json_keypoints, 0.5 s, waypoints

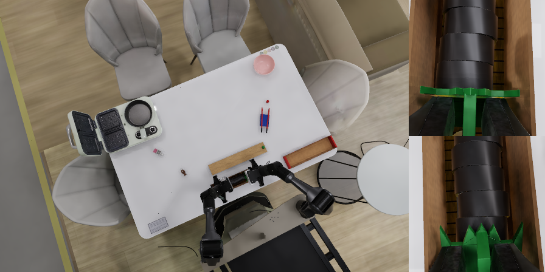R 283 -79 55, 3 51 -86, 100 -6 0, 15. L 291 68 49, -4 -50 -87, -100 6 1, 15. Camera 401 135 1497, 13 -5 -99, -42 -91 -1
{"right": {"points": [279.4, -139.6, 158.9, 265.5, -77.8, 55.5, 300.5, -79.8, 55.5]}, "left": {"points": [295.2, 127.7, 153.1, 273.1, 68.8, 49.4, 308.4, 66.6, 49.2]}}

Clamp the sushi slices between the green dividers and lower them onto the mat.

{"right": {"points": [279.0, -148.6, 171.8, 266.8, -88.4, 67.2, 301.3, -90.5, 67.7]}, "left": {"points": [295.7, 133.9, 167.8, 274.5, 75.1, 63.8, 309.4, 73.0, 63.8]}}
